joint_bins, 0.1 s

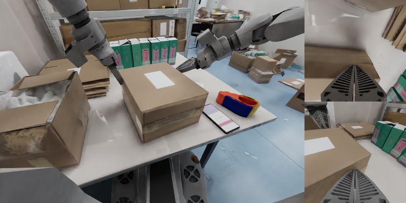R joints 41 -56 -144 -90 78 5 47, 339 -95 890, 24 79 -57, 97 -21 11, 0. L joints -70 45 146 -115 80 -51 22, 236 161 897, 26 -25 -93, 85 52 10, 0. Base. Camera -233 27 1162, 78 0 -63, -1 -100 -2

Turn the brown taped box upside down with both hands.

130 126 127 125 127 127 126 0 129 127 127 129 128 129 128 0 128 128 128
